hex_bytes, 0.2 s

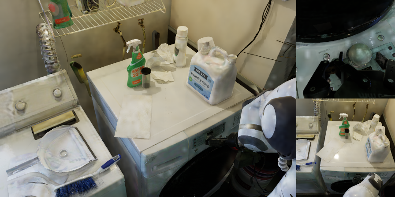R 301 910 676, -53 69 50, -84 -34 -42, 78. Camera 925, 0 69 73, 100 0 0

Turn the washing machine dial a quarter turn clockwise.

7FF8068028008008001D5
